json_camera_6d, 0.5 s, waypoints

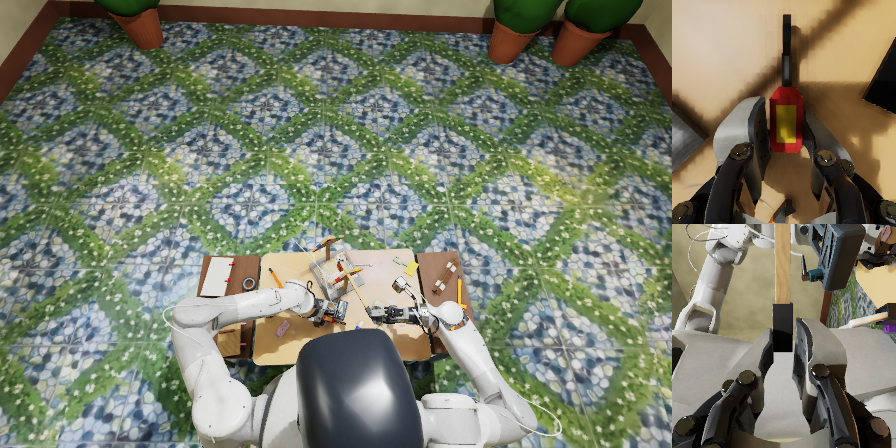R 121 296 1115, -100 -4 -1, -3 46 89, 14. L -28 359 1285, 48 50 72, -23 86 -45, 23. Camera 1324, 2 -46 -89
{"right": {"position": [0.121, 0.296, 1.115], "rotation": [0.031, -0.885, 0.465, -0.032, 0.464, 0.885], "gripper": 0.014}, "left": {"position": [-0.028, 0.359, 1.285], "rotation": [0.850, -0.053, -0.524, -0.226, 0.862, -0.454], "gripper": 0.023}}

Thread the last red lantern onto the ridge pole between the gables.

{"right": {"position": [0.121, 0.296, 1.115], "rotation": [0.031, -0.885, 0.464, -0.032, 0.463, 0.886], "gripper": 0.000}, "left": {"position": [-0.065, 0.282, 1.201], "rotation": [0.626, -0.318, -0.712, -0.062, 0.890, -0.451], "gripper": 0.005}}
